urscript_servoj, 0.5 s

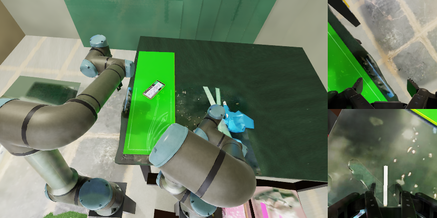R joints 58 -93 143 -141 -91 28, 346 -282 19, 0 -1 -100, 86 51 0, 42. L joints 82 -76 95 -109 -90 28, 586 271 181, 0 0 -100, 57 82 0, 87. Camera -81 -40 989, 54 0 -84, 5 -100 3
servoj([1.0103, -1.6227, 2.5023, -2.4586, -1.5857, 0.4875]) # right
rq_move(133) # right
servoj([1.4334, -1.3259, 1.6519, -1.9055, -1.5781, 0.4852]) # left
rq_move(2) # left

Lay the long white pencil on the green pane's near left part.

servoj([1.0104, -1.6107, 2.5067, -2.4744, -1.5858, 0.4879]) # right
rq_move(132) # right
rq_move(0) # left
